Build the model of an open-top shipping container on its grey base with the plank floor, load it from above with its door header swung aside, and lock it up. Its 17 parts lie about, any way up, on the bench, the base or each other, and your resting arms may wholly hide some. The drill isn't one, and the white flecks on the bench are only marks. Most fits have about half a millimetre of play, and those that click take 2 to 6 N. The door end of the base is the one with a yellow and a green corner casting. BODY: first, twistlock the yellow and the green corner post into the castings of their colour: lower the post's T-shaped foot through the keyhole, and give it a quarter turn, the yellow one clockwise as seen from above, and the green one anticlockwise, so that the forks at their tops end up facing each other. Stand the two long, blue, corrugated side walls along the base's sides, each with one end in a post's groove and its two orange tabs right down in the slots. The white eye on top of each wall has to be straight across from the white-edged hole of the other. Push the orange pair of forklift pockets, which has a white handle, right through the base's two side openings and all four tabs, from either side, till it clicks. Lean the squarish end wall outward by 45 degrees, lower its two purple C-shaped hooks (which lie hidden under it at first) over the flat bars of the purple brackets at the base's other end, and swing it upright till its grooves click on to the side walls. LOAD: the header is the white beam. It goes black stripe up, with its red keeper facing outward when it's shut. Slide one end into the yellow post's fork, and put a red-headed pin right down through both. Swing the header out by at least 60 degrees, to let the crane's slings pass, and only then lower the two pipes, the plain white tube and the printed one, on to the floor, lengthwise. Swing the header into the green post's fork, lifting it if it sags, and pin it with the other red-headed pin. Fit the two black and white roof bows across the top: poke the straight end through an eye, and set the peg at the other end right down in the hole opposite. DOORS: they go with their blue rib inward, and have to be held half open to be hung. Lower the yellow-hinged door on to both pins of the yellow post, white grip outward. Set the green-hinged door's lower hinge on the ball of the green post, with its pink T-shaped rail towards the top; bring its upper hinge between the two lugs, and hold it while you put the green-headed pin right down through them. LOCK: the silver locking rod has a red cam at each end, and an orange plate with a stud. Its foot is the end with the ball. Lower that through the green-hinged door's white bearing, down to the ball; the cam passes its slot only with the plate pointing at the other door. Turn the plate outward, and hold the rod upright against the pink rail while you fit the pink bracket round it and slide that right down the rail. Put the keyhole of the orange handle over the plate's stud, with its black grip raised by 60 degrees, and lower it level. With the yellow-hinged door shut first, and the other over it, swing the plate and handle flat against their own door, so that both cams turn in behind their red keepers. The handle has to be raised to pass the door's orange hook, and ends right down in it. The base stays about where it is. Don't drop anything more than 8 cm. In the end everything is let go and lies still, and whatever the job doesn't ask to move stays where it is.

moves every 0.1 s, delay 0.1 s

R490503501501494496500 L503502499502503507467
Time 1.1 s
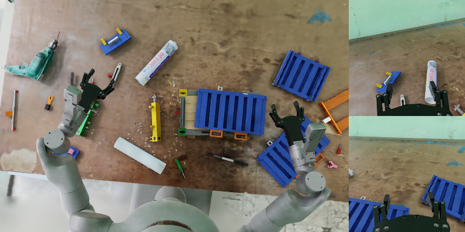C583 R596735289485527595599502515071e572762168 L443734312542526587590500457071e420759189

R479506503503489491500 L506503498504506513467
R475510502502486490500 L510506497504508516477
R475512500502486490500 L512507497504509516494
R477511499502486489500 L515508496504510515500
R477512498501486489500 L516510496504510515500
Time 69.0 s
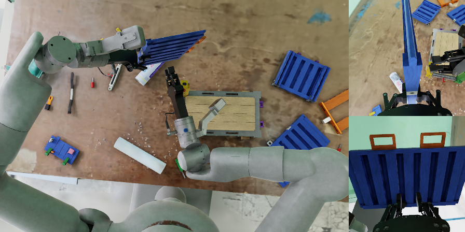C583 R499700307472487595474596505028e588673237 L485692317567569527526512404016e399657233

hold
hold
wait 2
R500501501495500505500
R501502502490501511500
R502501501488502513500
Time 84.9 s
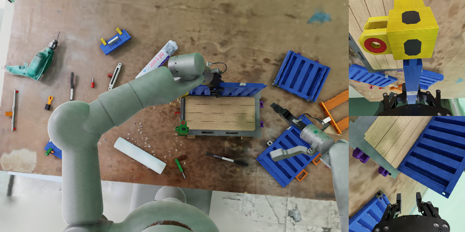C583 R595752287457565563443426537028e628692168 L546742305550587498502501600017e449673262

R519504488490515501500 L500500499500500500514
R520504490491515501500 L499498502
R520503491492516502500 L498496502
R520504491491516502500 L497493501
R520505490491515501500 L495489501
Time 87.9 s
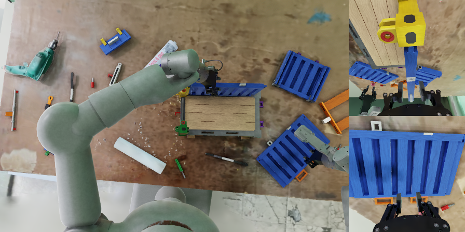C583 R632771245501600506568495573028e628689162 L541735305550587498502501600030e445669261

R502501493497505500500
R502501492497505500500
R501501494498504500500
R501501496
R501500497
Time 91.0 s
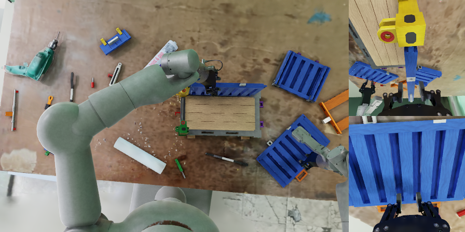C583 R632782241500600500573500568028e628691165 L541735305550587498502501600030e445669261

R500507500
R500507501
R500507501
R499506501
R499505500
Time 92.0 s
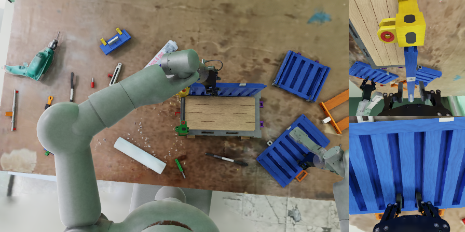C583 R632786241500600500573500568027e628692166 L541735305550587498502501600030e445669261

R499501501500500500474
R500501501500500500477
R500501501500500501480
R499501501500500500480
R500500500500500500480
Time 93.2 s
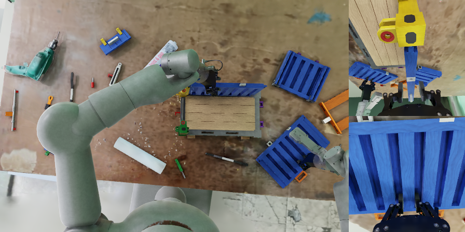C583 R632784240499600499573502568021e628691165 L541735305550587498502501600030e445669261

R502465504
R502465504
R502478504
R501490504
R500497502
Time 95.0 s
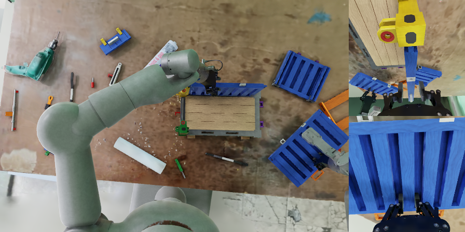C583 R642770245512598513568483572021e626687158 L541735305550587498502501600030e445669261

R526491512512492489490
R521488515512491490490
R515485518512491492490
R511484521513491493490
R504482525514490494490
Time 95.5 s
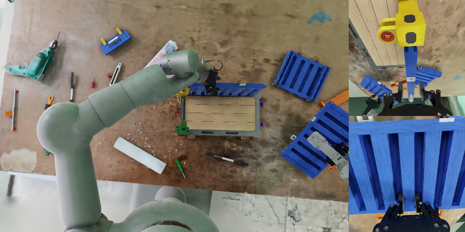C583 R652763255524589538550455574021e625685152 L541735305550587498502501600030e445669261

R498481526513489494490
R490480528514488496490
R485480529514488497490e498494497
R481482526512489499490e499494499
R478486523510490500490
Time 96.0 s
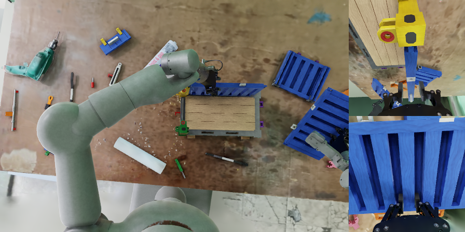C583 R647752269519575564532434568021e624684149 L541735305550587498502501600030e445669261

R482490517508492501490
R479490517508492502490
R474489519509492503490
R473489519509492503490
R471490518508492504490
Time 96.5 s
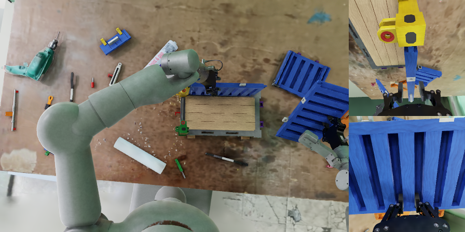C583 R636746279507564577524424560021e624684150 L541735305550587498502501600030e445669261

R469490517508491505490
R467489517508491505490
R467490515508492506490
R465490514508492507490
R466492513508492507490
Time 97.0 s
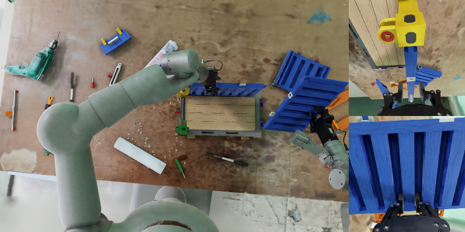C583 R621740287490551585524418552021e625685152 L541735305550587498502501600030e445669261

R465492511508492508490
R463492510507493509490
R466492508506493508490
R465491507506493509490
R464491506507493511490
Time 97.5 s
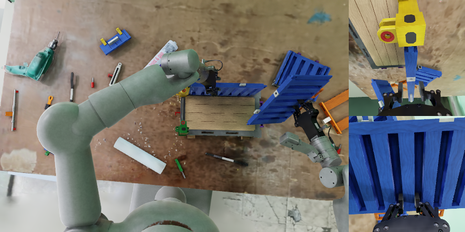C583 R604734291473537589530416545021e626687155 L541735305550587498502501600030e445669261

R468493505506494510490
R468495503505495511490
R464492502506494514490
R471495500504495510490
R474496499504496511490
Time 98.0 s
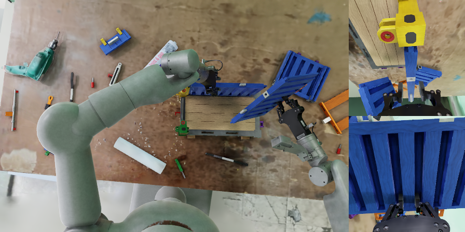C583 R589729293459521589542418539021e627688159 L541735305550587498502501600030e445669261

R470492499506496516490
R467494497505495518490
R469495495504496518490
R475496493504498519490
R478498492504499519490
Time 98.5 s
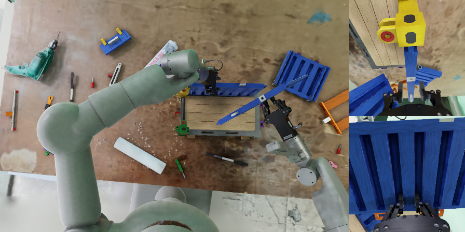C583 R576724291452498588563430533021e628691164 L541735305550587498502501600030e445669261

R483502491502500519490
R485504490501501519490
R490508489501503519490
R492512487500504519490
R493519485498505518490
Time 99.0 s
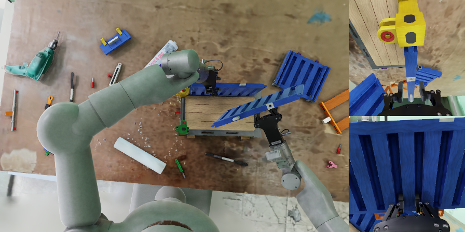C583 R572724287461479589584453526021e628695169 L541735305550587498502501600030e445669261

R494522484497506518490
R494528482496507517490
R494533480494508516490
R490536480492508514490e497524506
R486536480492508512490e496526505
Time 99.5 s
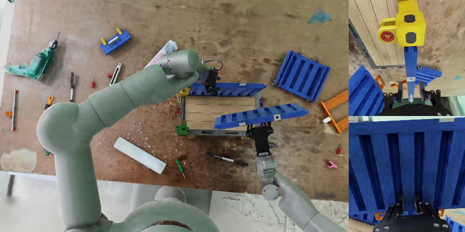C583 R571736279481476595597479514021e628702174 L541735305550587498502501600030e445669261

R488533482492506510490
R483531483491505508490
R480528484492506507490
R476528483492505507490
R483519489494503505490
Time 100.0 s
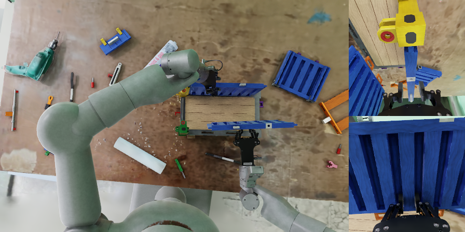C583 R564750271496487599600492503021e626712176 L541735305550587498502501600030e445669261

R484513492495501504490
R484511493495502503490e493518494
R483511492495502503490e492520492
R486511492496501503490
R489509493497501502490
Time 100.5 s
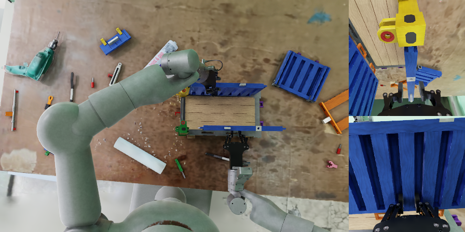C583 R558756268500495600600497500021e623720176 L541735305550587498502501600030e445669261

R491505496498501502490
R491504497
R492504497498500502490e495510490
R493505496e494511487
R494506495497501502490
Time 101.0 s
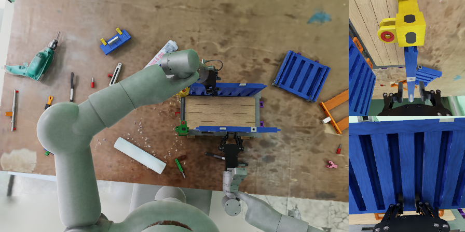C583 R555757267501497600600498499021e621724175 L541735305550587498502501600030e445669261

R493506496497501501490
R495502498
R497500499e498504495
Re498502495
R498500498
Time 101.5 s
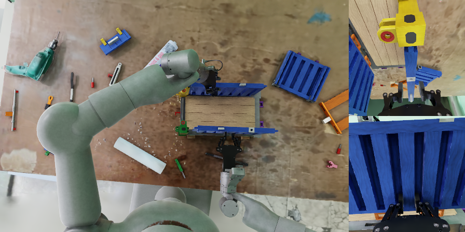C583 R554758266503499600600499497021e620727173 L541735305550587498502501600030e445669261

R498501499
hold
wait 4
R497500499
R495499499499499501490
R495500499
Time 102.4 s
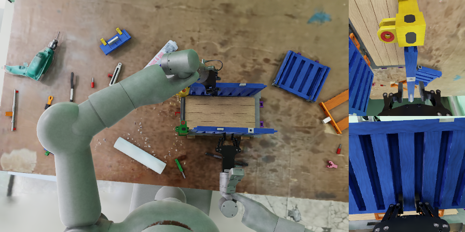C583 R552758266502500600600500498021e619727172 L541735305550587498502501600030e445669261

R497500500
Re499501493
R497500500e497504491
R496501499
R495502499
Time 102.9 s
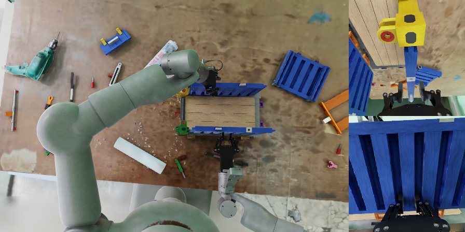C583 R550759265501500600600500499021e618729170 L541735305550587498502501600030e445669261

R495501501
R494500501
R494500500e494508489
R497503500e494507486
R501507499
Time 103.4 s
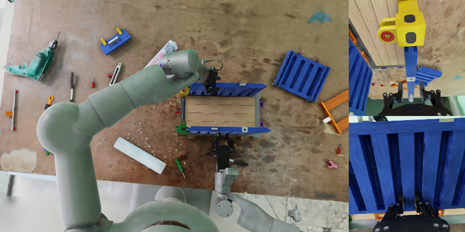C583 R548759266501500600600500499021e616732169 L541735305550587498502501600030e445669261

R501508499
R500506500
R500506500
R500507500e495504489
R500507500e495505487
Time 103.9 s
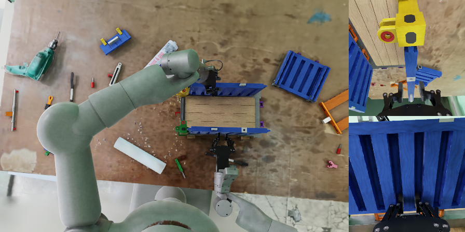C583 R548762266501500600600500499021e614734166 L541735305550587498502501600030e445669261

R501508499
R501510499
R500509499
R500508499
R500508500e496503492
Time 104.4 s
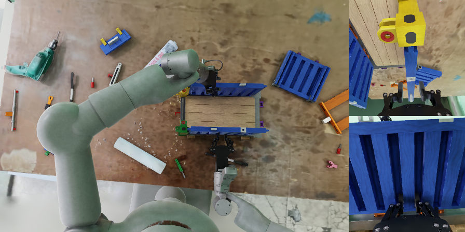C583 R548765266501500600600500499021e612736164 L541735305550587498502501600030e445669261

R500508500e495504490
R500508499
R500507499
R500505499
R500503500
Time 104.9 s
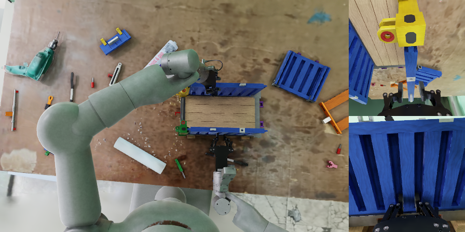C583 R548768266501500600600500499021e611737162 L541735305550587498502501600030e445669261

R500502500
R500502499
R500502499
R500502500
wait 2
R501501499
R501500499
R501500499499499500514
R501500499499499500507
R501500500500500499506
hold
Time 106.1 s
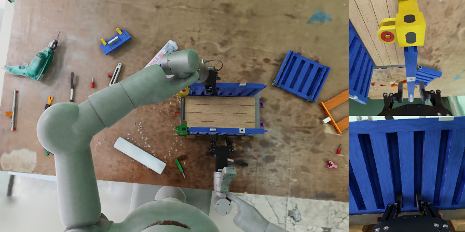C583 R548768265501501600600500499028e611737162 L541735305550587498502501600030e445669261

hold
hold
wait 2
R500500497
R500500494
R500501489
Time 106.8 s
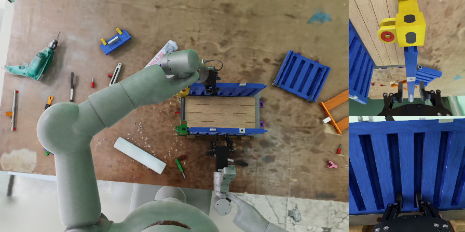C583 R548768265501500600600499499028e611737161 L541735305550587498502501600030e445669261

R500500486e499496486
R500501481e499495483
R500502478
R499502484497494497494
R498501491494488493494
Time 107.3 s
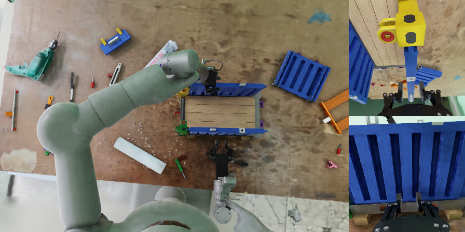C583 R547768257498501600600498502027e613732157 L541735305550587498502501600030e445669261

R498499495494485491500
R496498496496483491500
R493498496496483493500
R491498496496483494500
R489495496497482495500
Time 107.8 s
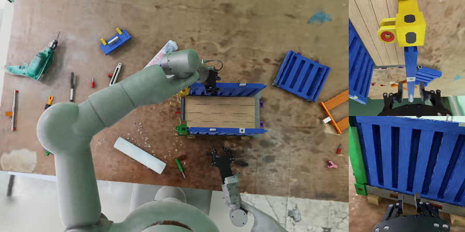C583 R543768254469513594594487532023e623716160 L541735305550587498502501600030e445669261

R489494496498482496500
R488493496499482497500
R488493495499482497500
R490492495500482498500
R492491495500482498500
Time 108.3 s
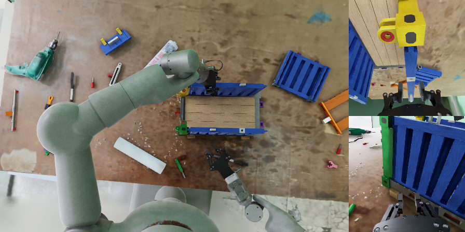C583 R536765250440517578577486562023e627703164 L541735305550587498502501600030e445669261

R496492495500483497500
R498492495501483497500
R504494495501483496500
R509495495501483495500
R518499496500484493500
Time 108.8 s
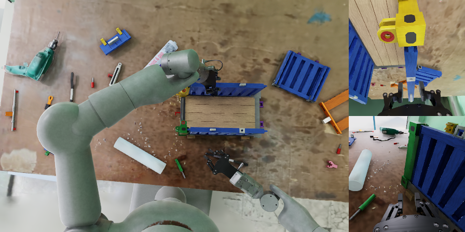C583 R534763245419522555552483583023e628695165 L541735305550587498502501600030e445669261

R524502496499485492500
R532507497497488490500
R536510497496491490500
R529509499496494492500
R528510498495496492500
